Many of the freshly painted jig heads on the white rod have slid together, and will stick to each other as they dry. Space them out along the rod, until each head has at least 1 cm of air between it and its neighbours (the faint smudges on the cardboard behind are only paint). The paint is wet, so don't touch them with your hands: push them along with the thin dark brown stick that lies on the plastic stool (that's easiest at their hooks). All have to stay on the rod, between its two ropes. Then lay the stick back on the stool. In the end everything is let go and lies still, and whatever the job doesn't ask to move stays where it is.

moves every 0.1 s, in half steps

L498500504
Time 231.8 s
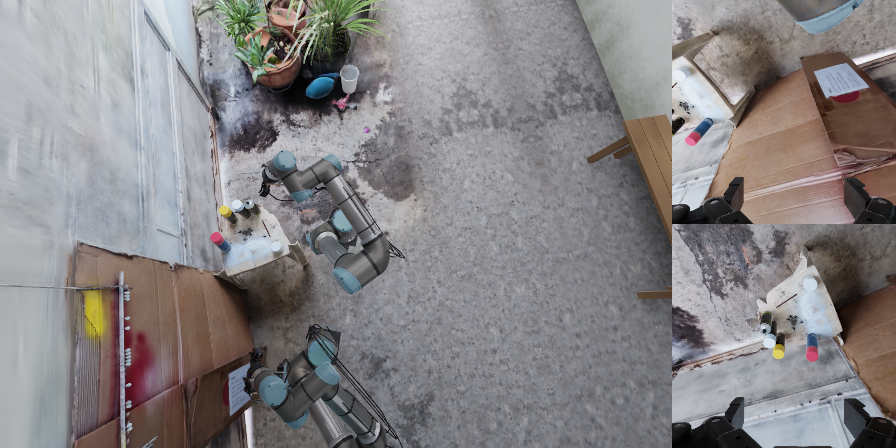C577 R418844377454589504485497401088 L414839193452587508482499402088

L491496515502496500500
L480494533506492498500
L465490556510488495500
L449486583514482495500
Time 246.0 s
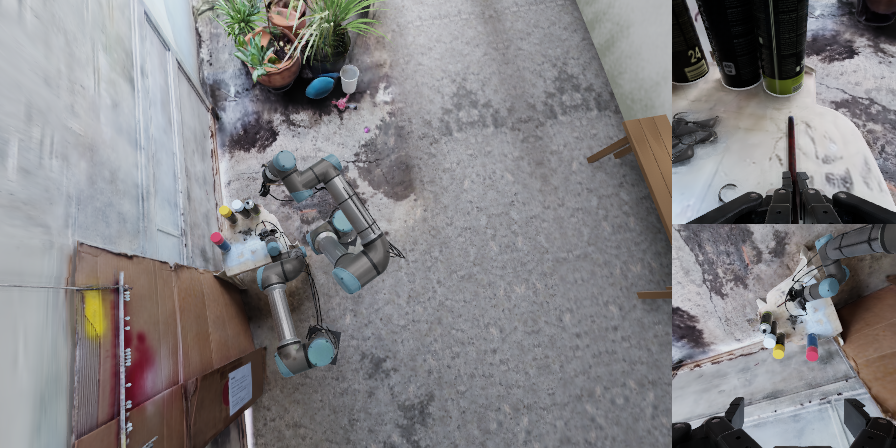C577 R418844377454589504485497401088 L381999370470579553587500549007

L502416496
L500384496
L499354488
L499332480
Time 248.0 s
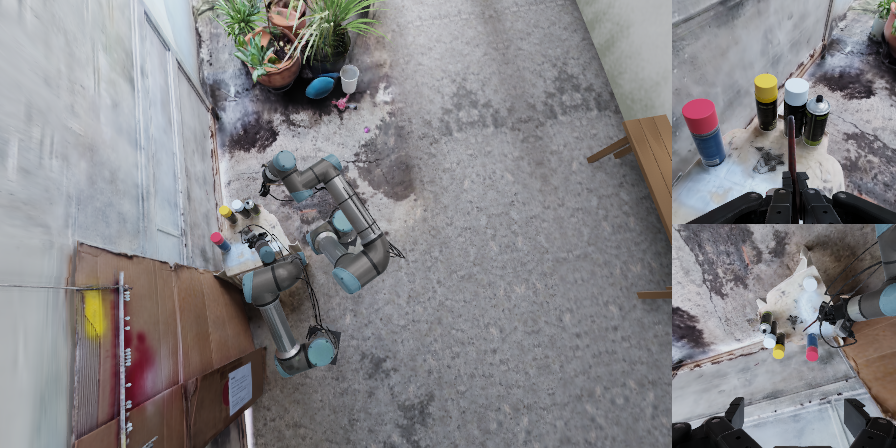C577 R418844377454589504485497401088 L380974344459579546575501566007

L500368430502478500493
L500364426502476500493
L501350416500472502493
L501338408500470502493
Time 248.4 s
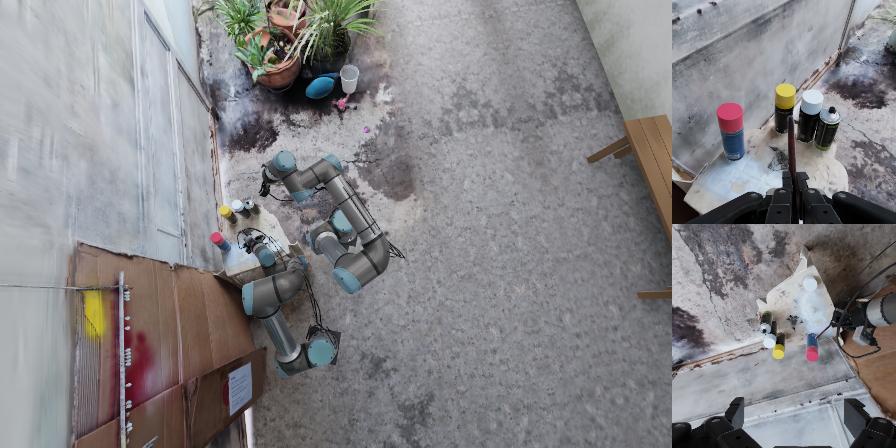C577 R418844377454589504485497401088 L380957335454579542568500573007

L502374428500476502493
L501372422502476502493
L501368418502474502493
L501354410502472502493
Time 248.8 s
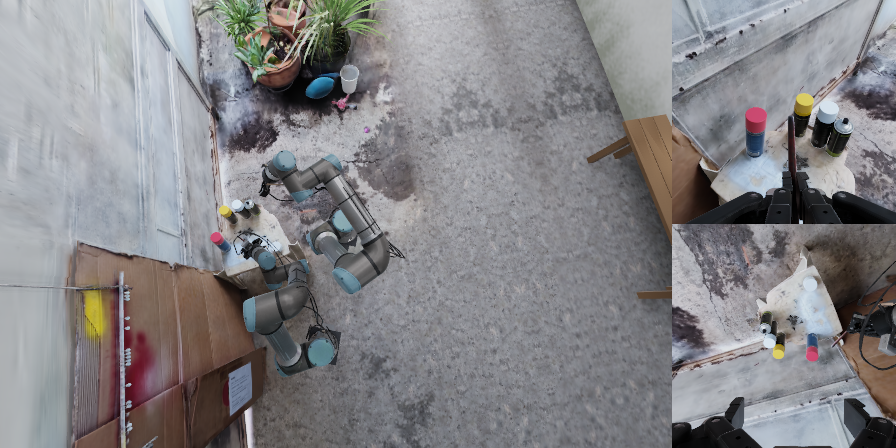C577 R418844377454589504485497401088 L380941326450578537560501580007

L500342400502468500493
L499378422500474500493
L501376418500474500493
L501372414500472502493
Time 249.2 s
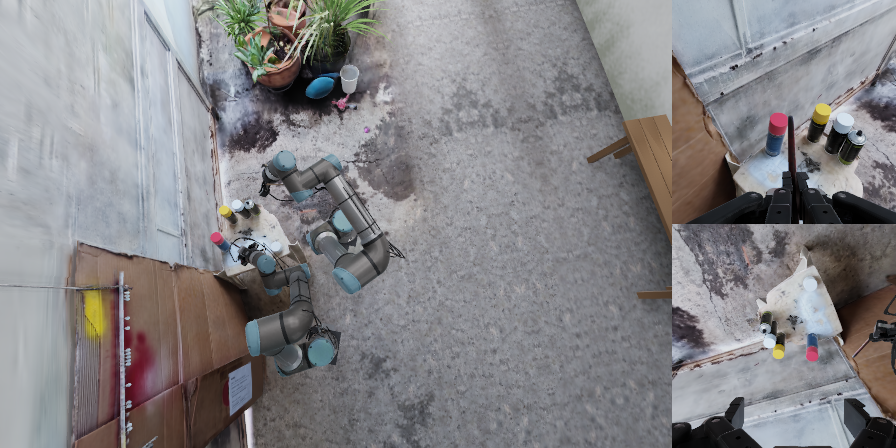C577 R418844377454589504485497401088 L380925315445578531550501587007

L500358404500470502493
L500346396500468502493
L501380418502474502493
L501378414502474502493
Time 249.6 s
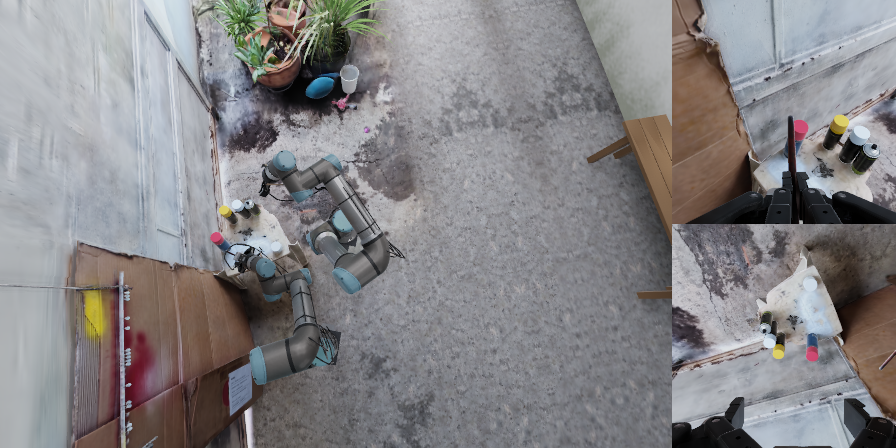C577 R418844377454589504485497401088 L380908304442578524539501592007

L501374410502472502493
L502360400500470500493
L502348392500468500493
L501378416500476500493
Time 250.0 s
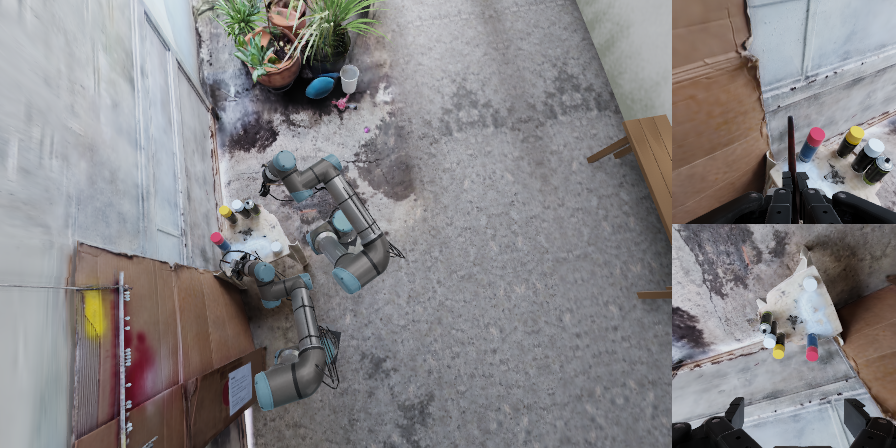C577 R418844377454589504485497401088 L380893293439578516527501596007

L501376412502474502493
L501372408502474502493
L500360400502472502493
L500350390502470502493
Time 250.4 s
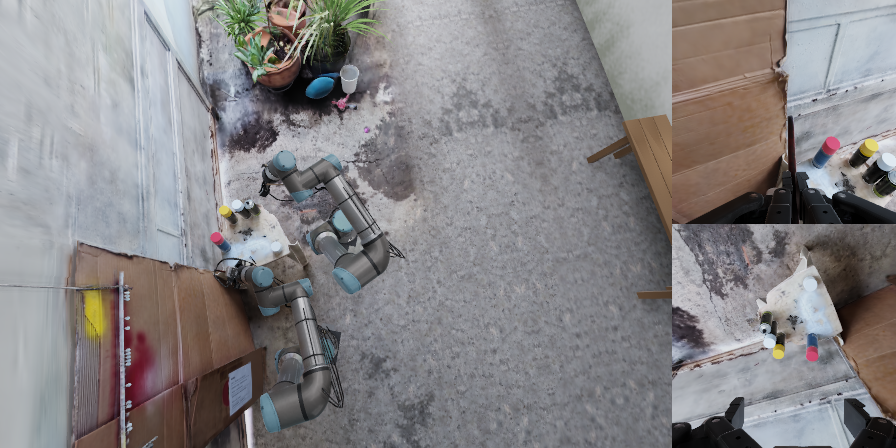C577 R418844377454589504485497401088 L380878282437577510516501599007

L499382414500478502493
L501378410500478502493
L500374406500478500493
L500360398502476500493
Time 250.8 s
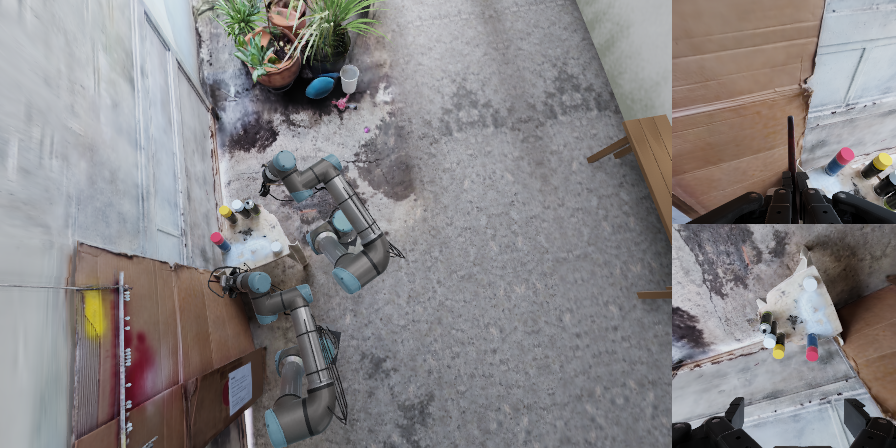C577 R418844377454589504485497401088 L380863271436577504507501600007

L500350390502474500493
L501382412502480502493
L501378410502482502493
L500374406500482502493
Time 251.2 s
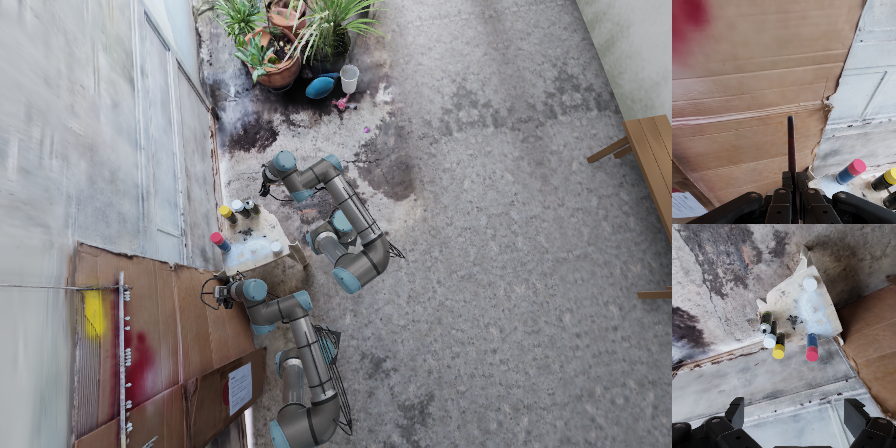C577 R418844377454589504485497401088 L380847260436577498497500600007

L500362398500482502493
L502350390500482500493
L501382414500486500493
L503378410502486500493
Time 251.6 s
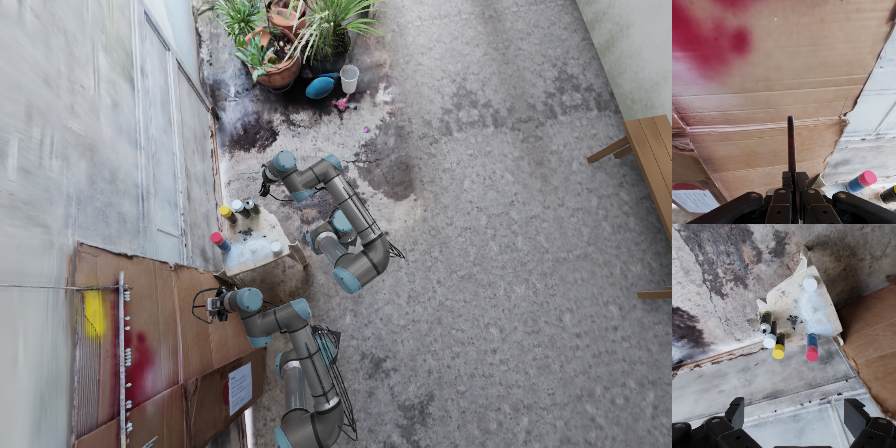C577 R418844377454589504485497401088 L380831248436577493490501600007

L503374408502488500493
L502362400502488502493
L502350392502490502493
L501382414500492502493
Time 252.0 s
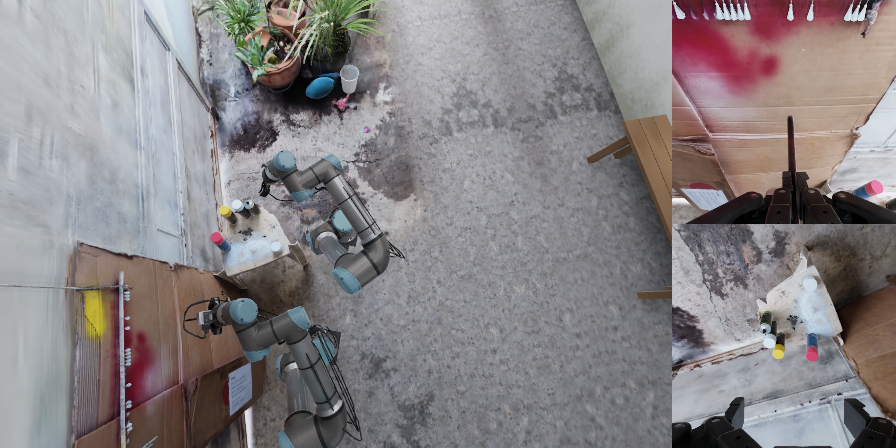C577 R418844377454589504485497401088 L380815237436577491485500599007

L501378414
L501374412
L501370410
L501368410
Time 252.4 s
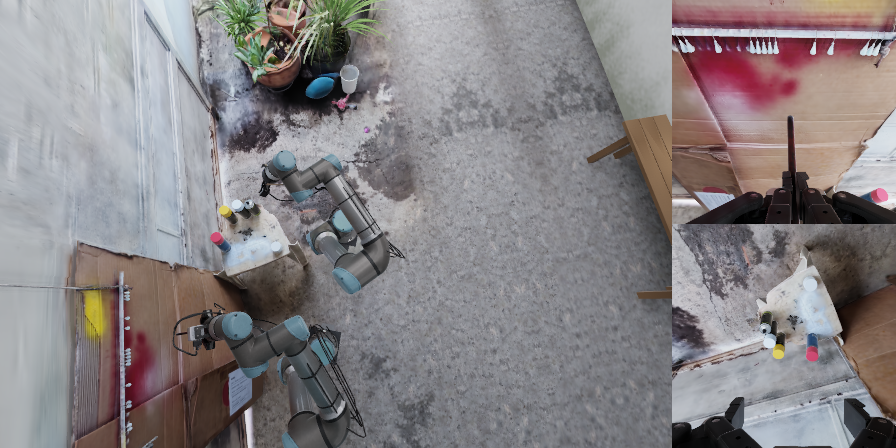C577 R418844377454589504485497401088 L380800226436576489484500599007

L501384422
L502402434
L503432456
L502456472
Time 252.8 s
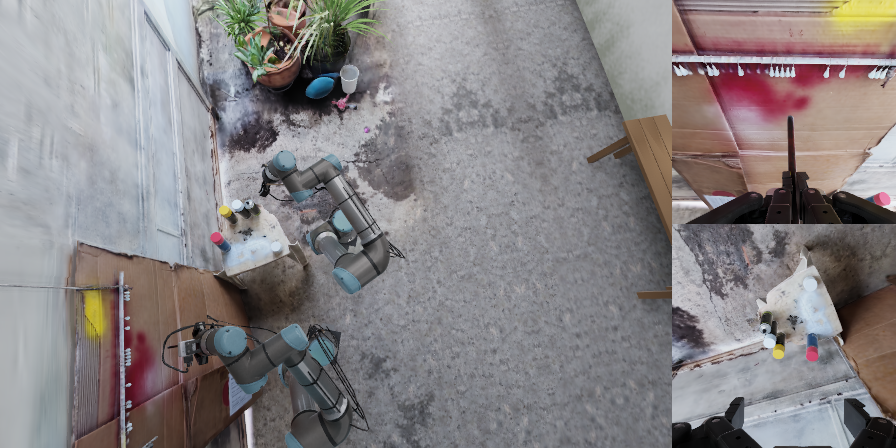C577 R418844377454589504485497401088 L380788218436576489483500599007

L501476484
L502488492
L502494496
L502496498
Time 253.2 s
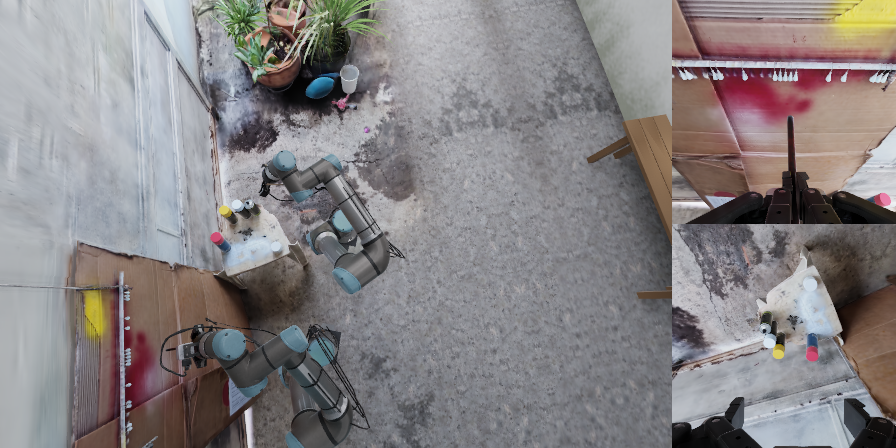C577 R418844377454589504485497401088 L380786217436576489483500599007

hold
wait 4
L498502496500498498493
L489508489
L476516473502496494493
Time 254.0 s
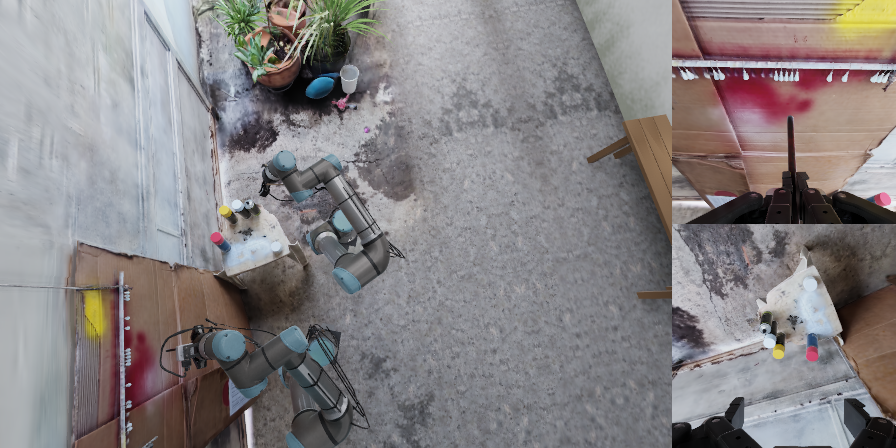C577 R418844377454589504485497401088 L380786216437577489483500599007

L459524456501496490493
L444534435501496488493
L427540414503496486493
L415542389503496488493
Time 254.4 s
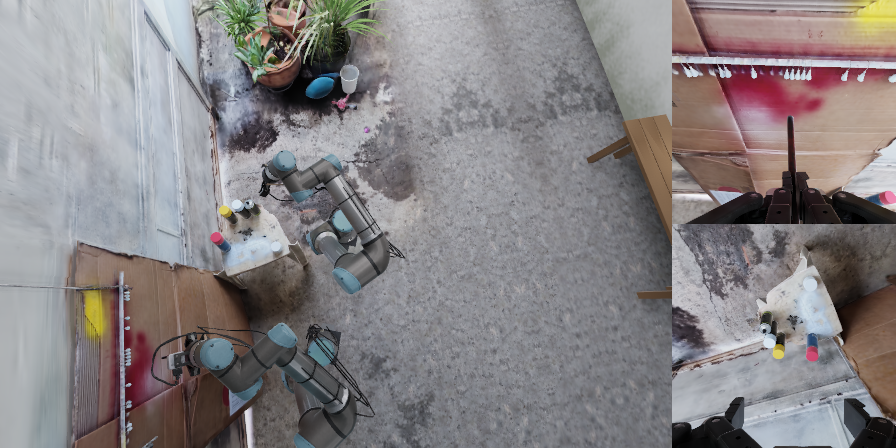C577 R418844377454589504485497401088 L374789209440580489482500598007

L404542363504498492493
L400542340504500496493
L401538317504502500493
L408534301502502506493
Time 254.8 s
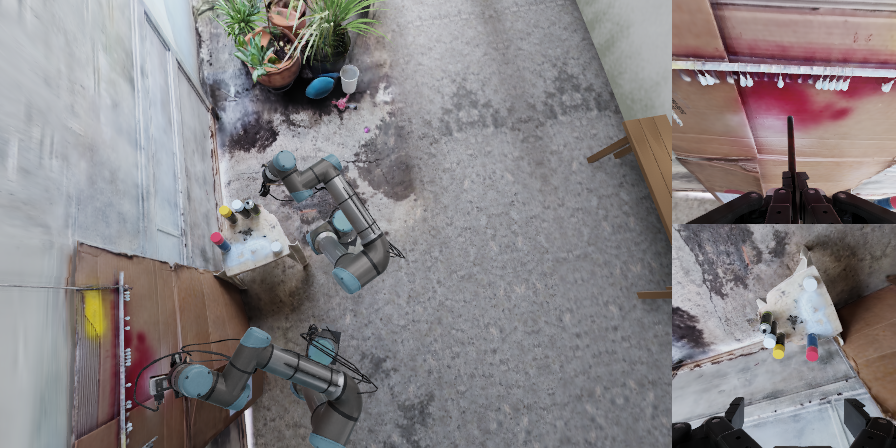C577 R418844377454589504485497401088 L362794192443581490481499598007

L420528292501502510493
L436524293497502512493
L453518306495502512493
L466514332493502510493
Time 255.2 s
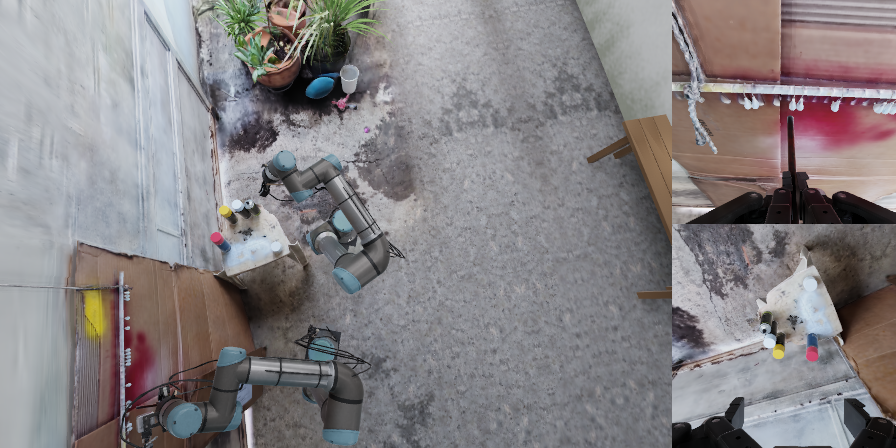C577 R418844377454589504485497401088 L354797168439579490482498598007

L478510373494502508493
L487508415496502506493
L493506450
L496504474
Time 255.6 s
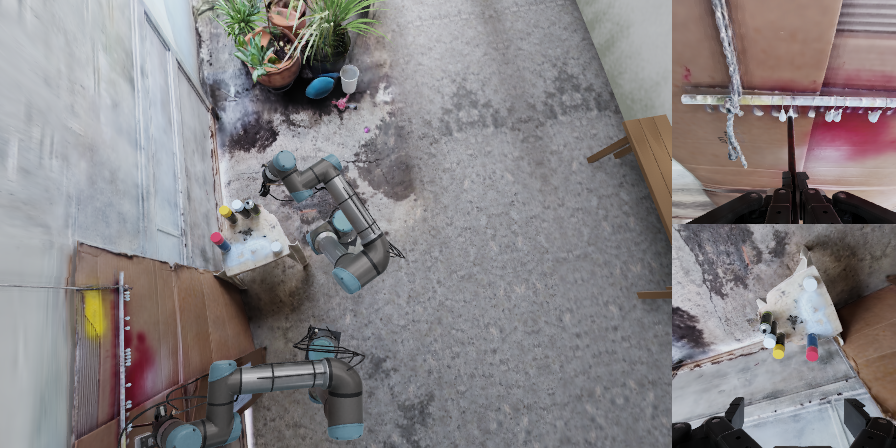C577 R418844377454589504485497401088 L352797156437577489483500599007

L497504486
L500504494
L500504496
hold
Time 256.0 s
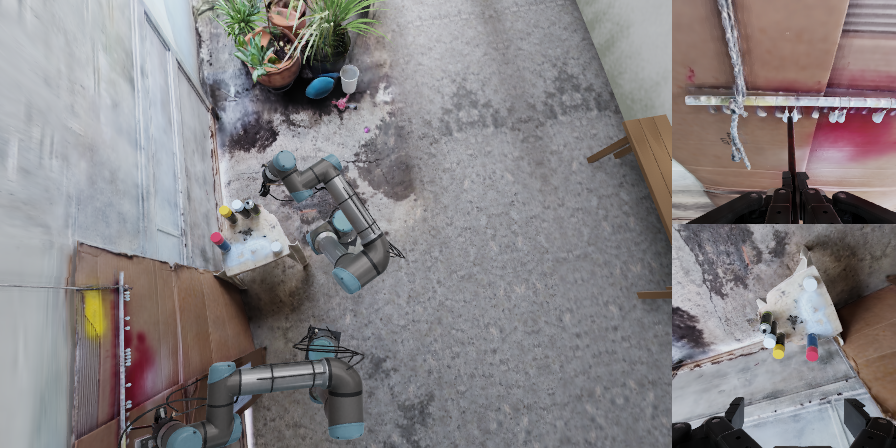C577 R418844377454589504485497401088 L352798154436576489483500599007

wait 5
L494498502
L488496505
L484496503
L482496501
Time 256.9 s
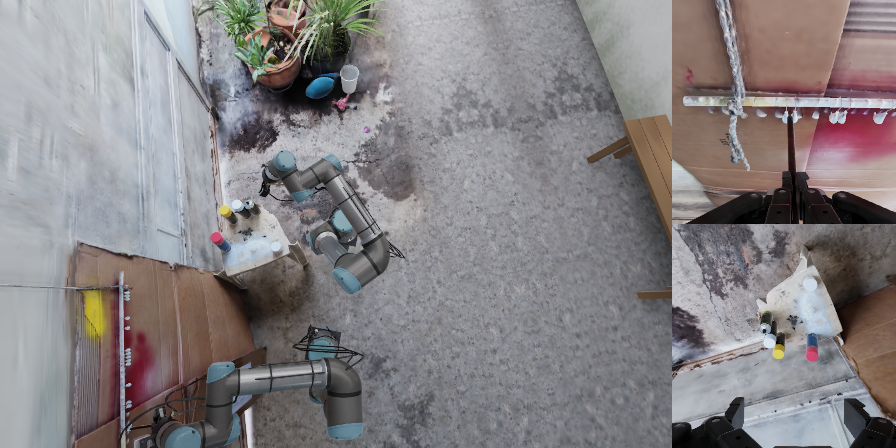C577 R418844377454589504485497401088 L351798155437577489483500599007

L480498499
L478500497
L478500497
L478500497
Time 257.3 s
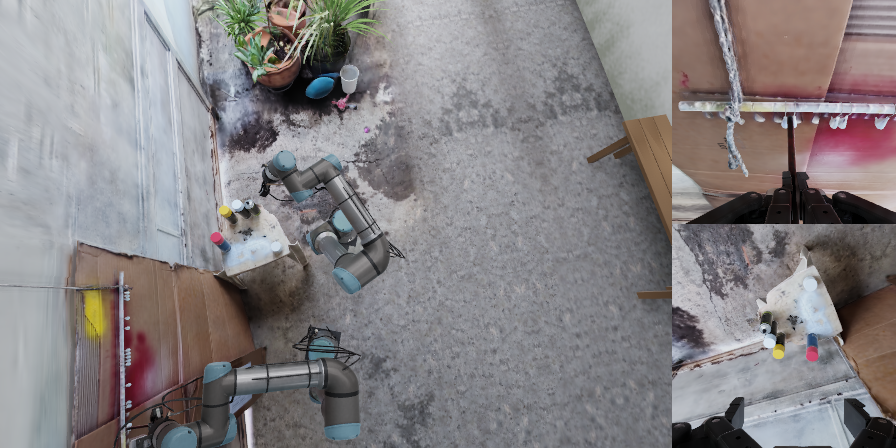C577 R418844377454589504485497401088 L348798154437577489483500599007

L481498511
L483498523
L488498529
L490498533
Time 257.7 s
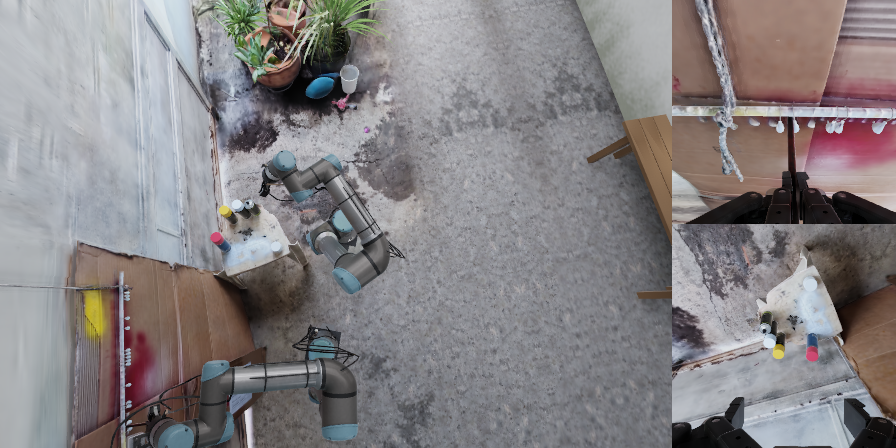C577 R418844377454589504485497401088 L346798156437577489483500599007

L494498532
L504498526
L513496519
L521496515
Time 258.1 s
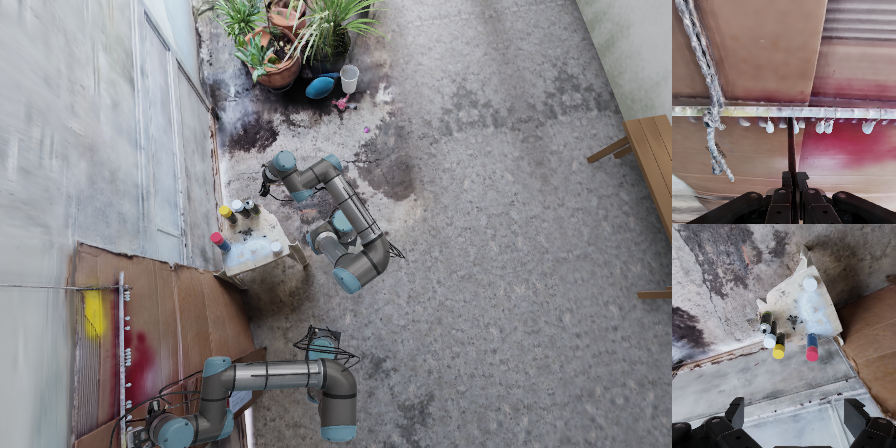C577 R418844377454589504485497401088 L346798160437577489483500599007

L527496510
L527496510
L525496511
L517496521
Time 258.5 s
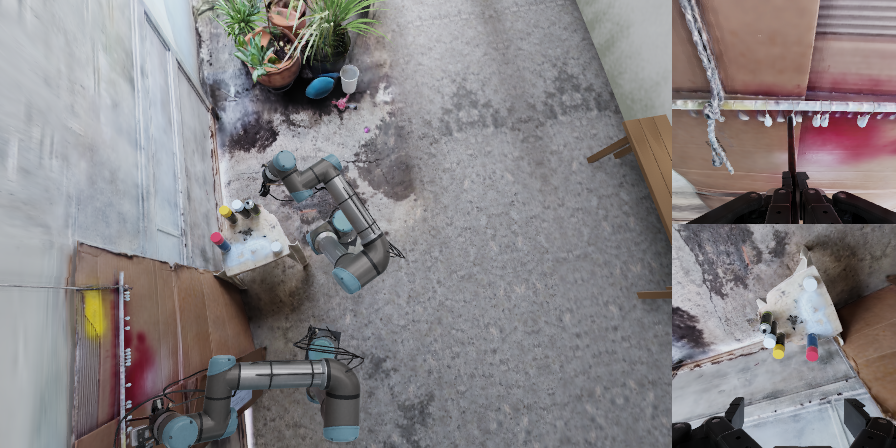C577 R418844377454589504485497401088 L349798161437577489483500599007

L510496531
L502498540
L499498544
L495500546
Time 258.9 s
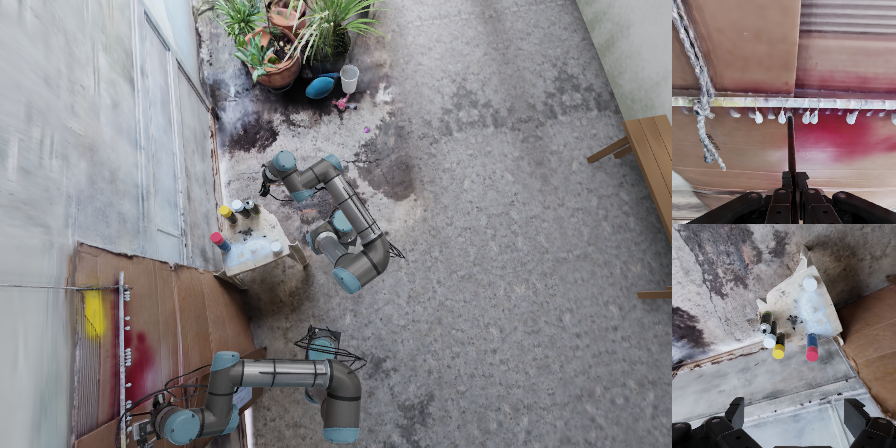C577 R418844377454589504485497401088 L349798165437577489483500599007

L495500548
L494500538
L496500532
L498498526
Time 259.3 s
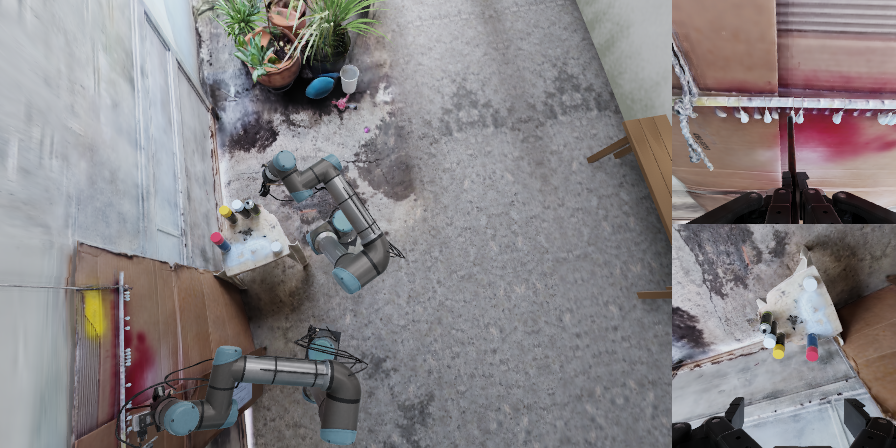C577 R418844377454589504485497401088 L349798170437577489483500599007

L495500518
L491500513
L488500507
L484500503
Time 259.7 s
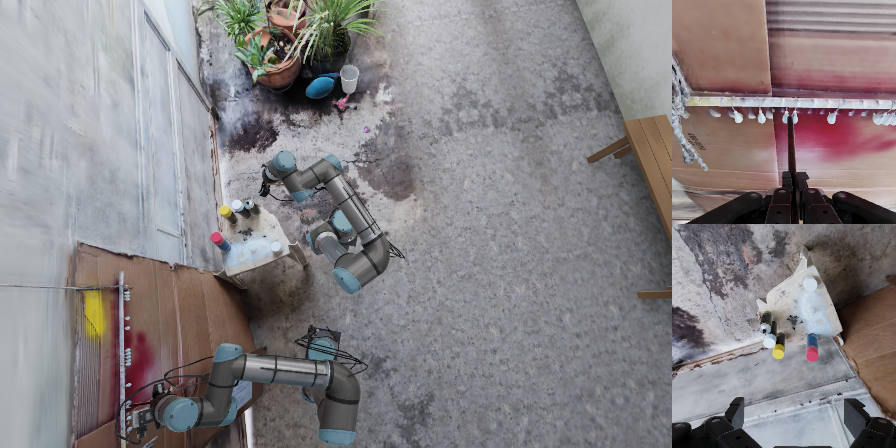C577 R418844377454589504485497401088 L348798172437577489483500599007

L480500501
L480500499
L478500497
L478500497
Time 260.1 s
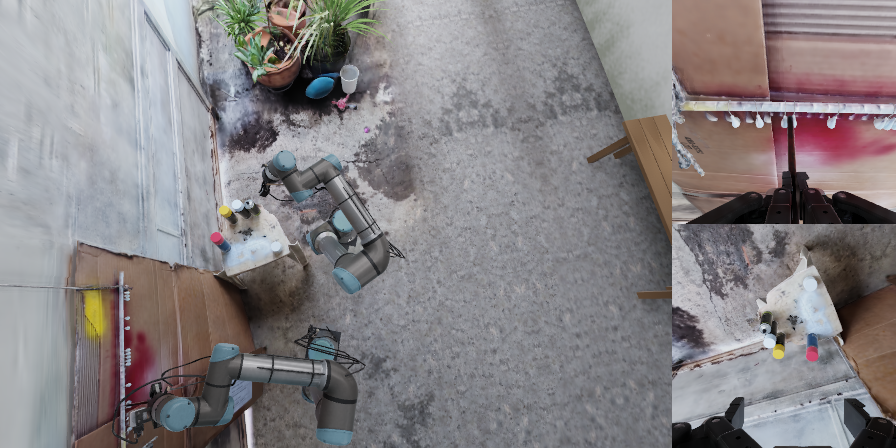C577 R418844377454589504485497401088 L345799172437577489483500599007

L481498509
L485498521
L488498531
L492498529
